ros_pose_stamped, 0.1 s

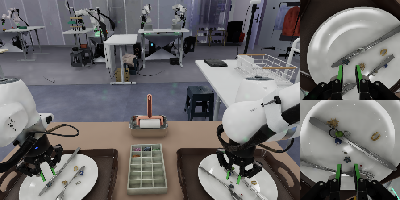R 369 -274 56, 0 1 -100, -57 -82 0, 29. L 374 351 66, 7 -2 -100, 63 -77 6, 29. Camera -99 -4 572, 90 1 -44, 1 -100 -1
right_pose: {position: {x: 0.3691, y: -0.2735, z: 0.0561}, orientation: {x: -0.955, y: 0.297, z: 0.001, w: 0.003}}
right_gripper: {position: 0.0291}
left_pose: {position: {x: 0.3741, y: 0.3509, z: 0.0656}, orientation: {x: 0.942, y: 0.335, z: 0.027, w: 0.021}}
left_gripper: {position: 0.0288}

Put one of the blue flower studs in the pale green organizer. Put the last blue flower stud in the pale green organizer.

left_pose: {position: {x: 0.3716, y: 0.3552, z: 0.0634}, orientation: {x: 0.937, y: 0.347, z: 0.029, w: 0.021}}
left_gripper: {position: 0.0287}
